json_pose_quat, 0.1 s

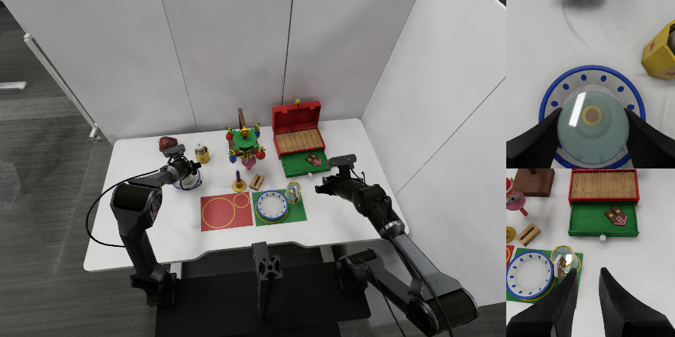R 246 -248 231, 68 16 -71, 17 -98 -5, 21. L 420 262 64, 47 16 -87, 33 -94 0, 54. Camera -181 10 975, 55 -2 -84, -7 -100 -1
{"right": {"position": [0.246, -0.248, 0.231], "rotation": [0.057, -0.923, -0.069, -0.374], "gripper": 0.021}, "left": {"position": [0.420, 0.262, 0.064], "rotation": [0.044, -0.953, -0.162, -0.252], "gripper": 0.054}}

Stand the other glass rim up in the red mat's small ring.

{"right": {"position": [0.258, -0.179, 0.240], "rotation": [0.197, -0.937, -0.003, -0.290], "gripper": 0.034}, "left": {"position": [0.395, 0.252, 0.119], "rotation": [-0.032, -0.942, -0.220, -0.251], "gripper": 0.013}}
